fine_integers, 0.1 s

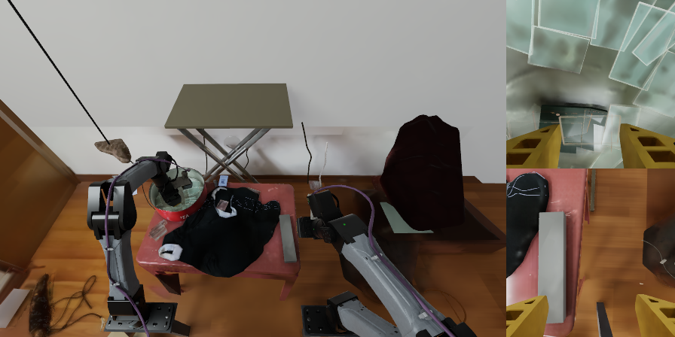R 246 -248 149, 49 2 -87, 5 -100 0, 61. L 430 305 27, 4 -8 -100, -81 -59 1, 39. Camera -91 -66 830, 66 3 -75, 2 -100 -2
24568,-24808,14863,-30288,-820,-7910,6090,42988,30521,2729,27534,-14021,1087,3927

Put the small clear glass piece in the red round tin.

24567,-24808,14863,-30288,-821,-7910,6194,42968,30785,2711,27588,-13934,1063,3436
